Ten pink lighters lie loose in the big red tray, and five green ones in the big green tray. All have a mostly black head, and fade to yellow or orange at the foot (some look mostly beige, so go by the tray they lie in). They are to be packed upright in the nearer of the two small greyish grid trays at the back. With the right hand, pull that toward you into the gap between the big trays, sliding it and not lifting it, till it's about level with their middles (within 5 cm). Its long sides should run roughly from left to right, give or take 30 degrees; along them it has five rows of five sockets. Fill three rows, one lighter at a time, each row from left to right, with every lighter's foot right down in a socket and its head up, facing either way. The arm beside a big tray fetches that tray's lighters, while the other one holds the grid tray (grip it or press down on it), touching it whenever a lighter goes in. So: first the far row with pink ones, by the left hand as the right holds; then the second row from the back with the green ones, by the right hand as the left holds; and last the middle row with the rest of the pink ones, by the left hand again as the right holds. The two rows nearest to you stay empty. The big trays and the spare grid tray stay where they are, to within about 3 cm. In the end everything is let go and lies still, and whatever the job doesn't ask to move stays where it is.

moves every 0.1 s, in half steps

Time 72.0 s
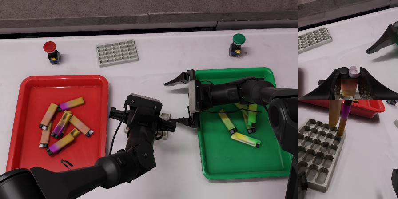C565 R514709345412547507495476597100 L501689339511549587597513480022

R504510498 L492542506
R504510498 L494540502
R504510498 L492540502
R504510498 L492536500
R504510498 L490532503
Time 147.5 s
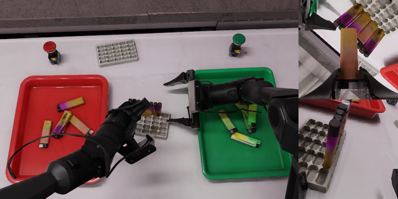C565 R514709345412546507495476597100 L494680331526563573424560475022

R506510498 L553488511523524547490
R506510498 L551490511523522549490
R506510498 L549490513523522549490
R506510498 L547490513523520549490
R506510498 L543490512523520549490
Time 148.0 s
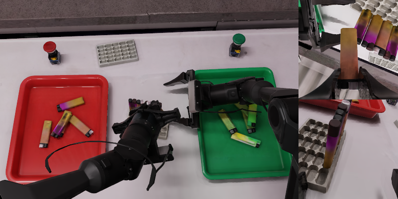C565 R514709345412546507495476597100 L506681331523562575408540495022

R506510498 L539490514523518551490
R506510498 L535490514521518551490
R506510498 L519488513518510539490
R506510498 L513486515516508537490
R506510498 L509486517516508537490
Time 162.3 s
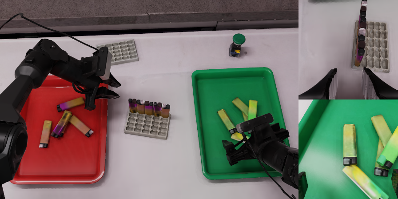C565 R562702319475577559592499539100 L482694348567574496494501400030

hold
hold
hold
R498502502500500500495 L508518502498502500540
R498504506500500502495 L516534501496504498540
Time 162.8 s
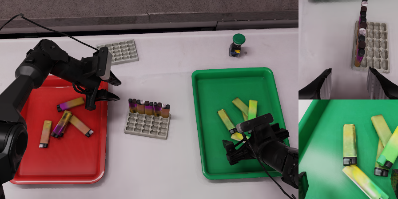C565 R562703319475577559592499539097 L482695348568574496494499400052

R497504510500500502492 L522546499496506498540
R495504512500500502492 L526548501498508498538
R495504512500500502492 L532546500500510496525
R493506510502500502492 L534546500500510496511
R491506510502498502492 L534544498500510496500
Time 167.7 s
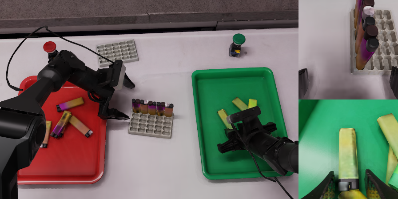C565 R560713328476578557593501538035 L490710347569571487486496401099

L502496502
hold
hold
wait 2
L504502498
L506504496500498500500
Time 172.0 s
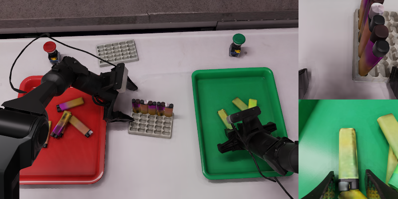C565 R560713328476578557593501538034 L492713347571570490491495401099

R500500500500500500493 L500508500
R500500500500500500486 L500508500
R500500500500500500486 L500508500
R500500500500500500486 L500506500
R500500500500500500487 L500508500
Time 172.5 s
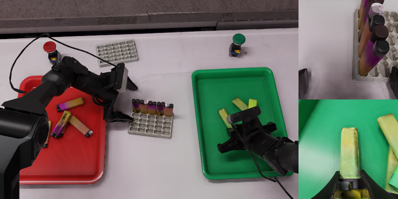C565 R560713328476578557593501538022 L492713347571570490491495401099

R500500500500500500493 L500508500
R500500500500500500493 L500508500
R500484500500500500493 L500508500
R500468500 L498508500
R496458500505490490490 L500508500
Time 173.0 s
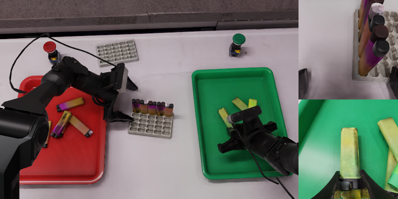C565 R559710327475578557592501539022 L492713347571570490491495401099

R496454504511480479490 L500508500
R491458510516472469490 L500508500
R491462512516470465490 L500508500
R487468511516468463490 L500508500
R487468511516466463490 L498508500
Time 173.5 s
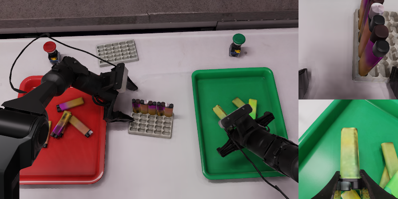C565 R556703327477576560580480557022 L492713347571570490491495401099

R483468513516466465490 L498508500
R481466513516468465490 L500508500
R477466515516466465490 L500508500
R477466513516466463490 L500508500
R475466515516466463490 L498508500
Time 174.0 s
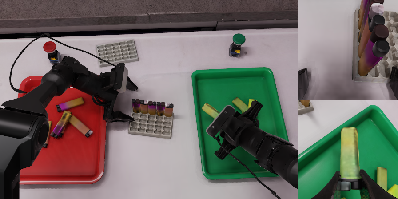C565 R550697328477575562560461570022 L492713347571570490491495401099

R473466515516466463490 L498508500
R469466514516466463490 L498508500
R469466514516466463490 L500508500
R469466514516466463490 L500508500
R467468514514466463490 L500508500
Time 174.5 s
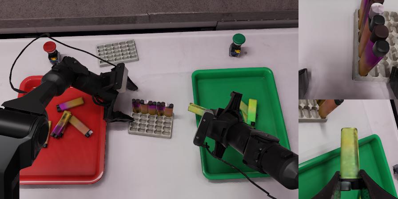C565 R541691329475573564524441577022 L492713347571570490491495401099

R465468514514468463490 L498508500
R463470514514468463490 L498508500
R461474514514470463490 L500508500
R461476514512468461490 L500508500
R459480514512468459490 L498508500
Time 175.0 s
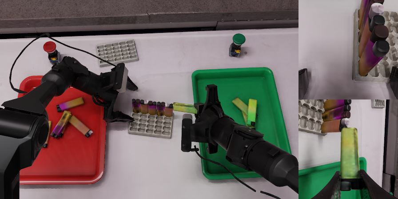C565 R531685330474572565491431572022 L492713347571570490491495401099

R459482514512468457490 L498508500
R459486512512470459490 L498508500
R459484514514470457490 L500508500
R459484514514470457490 L500508500
R459484516514470455490 L498508500
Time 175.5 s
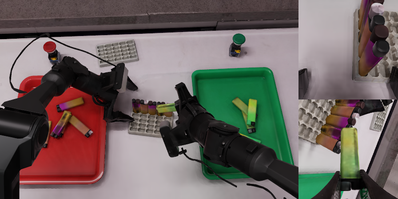C565 R520682331475572564459432561022 L492713347571570490491495401100

R461486516515472453490 L498508500
R463488516515472453490 L498508500
R465490516515474451490 L500508500
R467490516517474451490 L498508500
R471492518517476449490 L498508500
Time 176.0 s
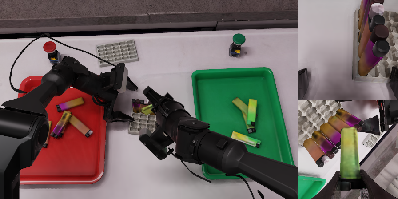C565 R510681332479573565433441545022 L492713347571570490491495401100

R473492519517476449490 L498508500
R477492521517476447490 L498508500
R481492521517478447490 L498508500
R487492523515478445490 L498508500
R493492524515482447490 L498508500
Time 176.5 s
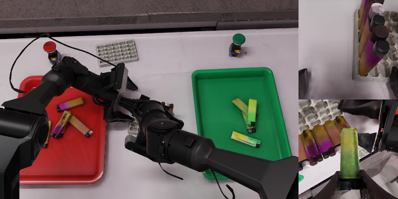C565 R499684334487574566410462524022 L492713347571570490491495401100

R503488520514488457490 L498508500
R509490519512494467490 L498508500
R511488521510496470490 L498508500
R513486523511498473490 L498508500
R513486523511498473490 L498508500
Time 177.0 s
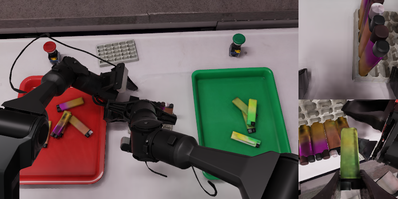C565 R496686335492574566404476516022 L492713347571570490491495401100

R513488521511498473490 L498508500
R517484521511500475490 L498508500
R521478519511502479490 L498508500
R523474517511504483490 L498508500
R523472515511504487490 L498508500
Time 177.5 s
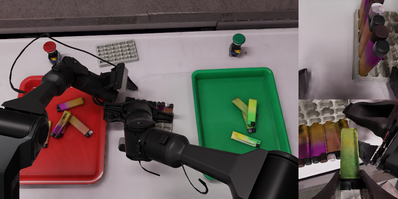C565 R495688336495575566403482513022 L492713347571570490491495401100

R525472515511504487490 L498508500
R525472515511504487490 L498508500
R521474513509504488490 L498508500
R518480509506504492490 L498508500
R512486505504502496490 L498508500
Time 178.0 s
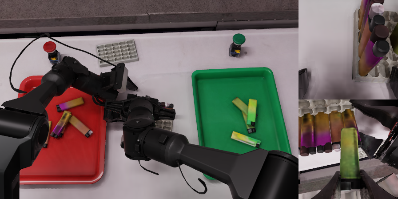C565 R497686338500572569402487514022 L492713347571570490491495401100

R508492502 L498508500
R504494500 L498508500
L498508500
L498508500
L498508500
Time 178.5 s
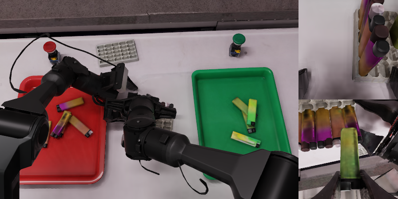C565 R498684338500572570402486513022 L492713347571570490491495401100

L498508500
L498508500
R502504498 L498508500
L498508500
L500508500
L498508500
L498508500
R496516496506504498490 L498508500
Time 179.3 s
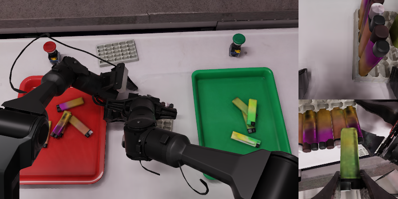C565 R498685338500571570402487514022 L492713347571570490491495401100

R492530492512508499490 L498508500
R492544494510508499490 L498508500
R496552498504506496490 L498508500
R500548502 L498508500
R500540504 L498508500
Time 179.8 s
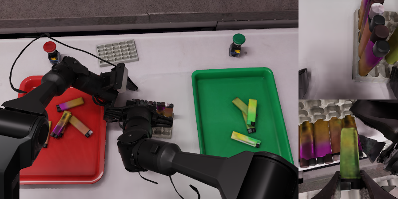C565 R496691337502568574402485516022 L492713347571570490491495401100

R498534504 L498508500
R498532502 L498508500
R500526502 L498508500
R498524504 L498508500
R496524506 L498508500
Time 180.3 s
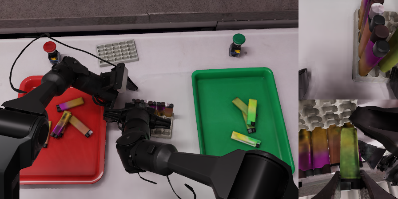C565 R496694337502568573402486516022 L492713347571570490491495401100

R494522508 L498508500
R492516508 L498508500
R494508508 L498508500
R496504506 L498508500
R498504506 L498508500
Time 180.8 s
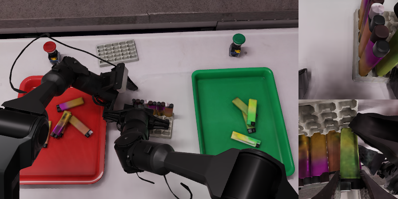C565 R495697337503568573402487516022 L492713347571570490491495401100

R498504506 L498508500
R498504506 L498508500
R500502504 L498508500
L498508500
L498508500
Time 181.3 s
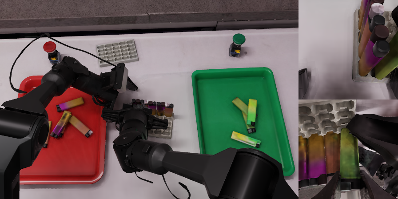C565 R494697338503568573402487516022 L492713347571570490491495401100

L498508500
R504500502 L498508500
R504500500 L498508500
L498508500
L498508500
L498508500
L498508500
L498508500
R502504504 L498508500
R506508508 L498508500
R504512506 L498508500
R502512502 L498508500
